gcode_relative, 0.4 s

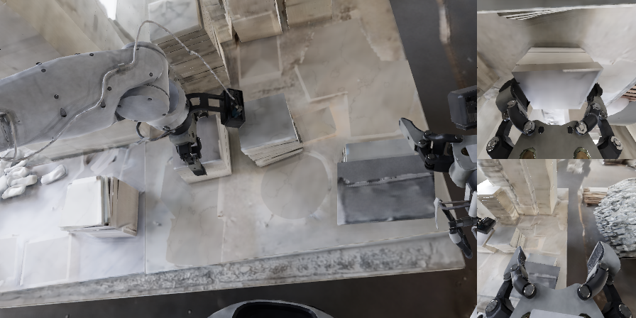R 452 -343 241, 93 26 -27, 27 -96 -1, 120. L 476 81 65, 0 0 -100, -98 -21 0, 115. Camera 193 -213 732, 34 28 -90, 9 -96 -26

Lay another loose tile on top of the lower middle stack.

T2 G91 G1 X0.1 Y-0.4 Z8.9 A0.0 B0.0 C-0.2 S120.2
